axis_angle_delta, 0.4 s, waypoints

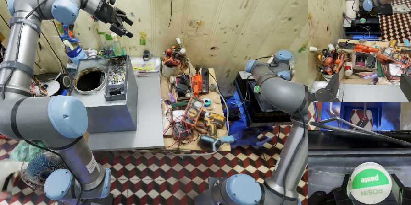R 674 -734 0, -1 0 -100, 100 9 -1, 60. L 611 93 507, 7 -77 -64, -100 -8 0, 87. Camera -108 -33 999, 55 3 -84, 3 -100 -1

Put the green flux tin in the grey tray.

right position: 0.0 0.0 0.5; rotation: -0.03 0.23 -0.97 0.2; gripper: 7.4
left position: 0.0 0.0 0.0; rotation: -0.20 -0.52 0.83 0.1; gripper: 8.8
